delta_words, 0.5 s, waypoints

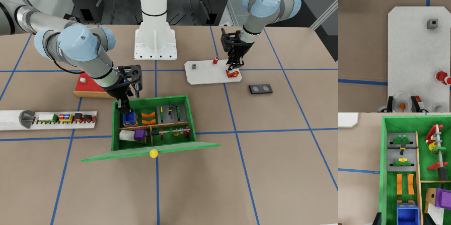R -130 546 289, 21 98 2, 11 -1 -99, 74. L 350 597 553, 0 100 0, -11 0 99, 34. Camera 707, 4 91 42, 100 -5 0

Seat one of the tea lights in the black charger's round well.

R right 17 up 31 away 19 tipaway 1 tipright 9 close 1 L right 42 up 27 near 14 close 34
